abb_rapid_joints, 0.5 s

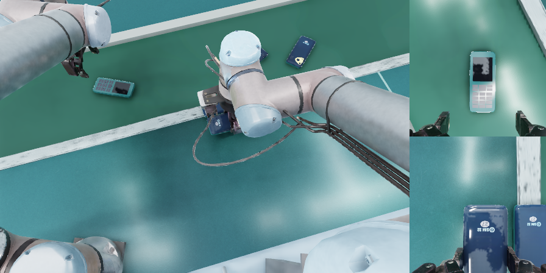R joints 108 -77 119 -132 -90 89, 424 -26 57, 0 -1 -100, 94 33 0, 58. L joints 87 -74 105 -121 -91 -85, 557 413 109, 0 0 -100, -99 11 0, 86. Camera 77 -2 765, 38 6 -92, 9 -100 -3
T_ROB_R: MoveAbsJ [108.1,-76.5,118.7,-132.5,-89.7,89.3], vmax, fine, tool0;
T_ROB_R: g_MoveTo 58.0;
T_ROB_L: MoveAbsJ [87.4,-73.8,105.5,-121.3,-90.6,-85.4], vmax, fine, tool0;
T_ROB_L: g_MoveTo 86.5;

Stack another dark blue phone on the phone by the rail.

T_ROB_R: MoveAbsJ [108.4,-75.6,117.7,-131.8,-89.6,88.8], vmax, fine, tool0;
T_ROB_R: g_MoveTo 40.0;
T_ROB_L: g_MoveTo 85.9;
